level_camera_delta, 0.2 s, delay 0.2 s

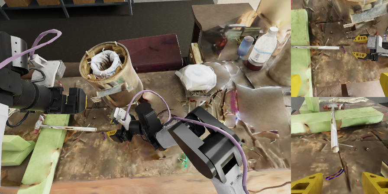R -177 644 342, -95 26 17, 18 1 98, 45. L -251 388 286, 5 87 48, 100 -3 -5, 94. Camera 706, -5 80 60, 100 6 0

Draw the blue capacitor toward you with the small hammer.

R481504500501493505499
